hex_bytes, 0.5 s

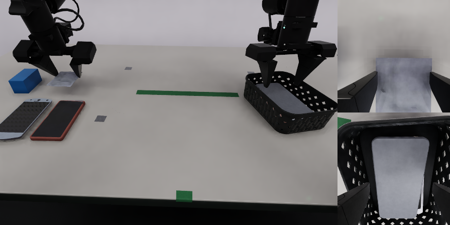R 279 233 449, 2 99 -14, 99 0 15, 79. L -280 253 526, 0 95 31, 100 1 -3, 63. Camera 302, 0 59 81, 100 -1 0

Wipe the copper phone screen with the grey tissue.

82F7F492780B7E881E0008A47C39D78027CE7FD44A
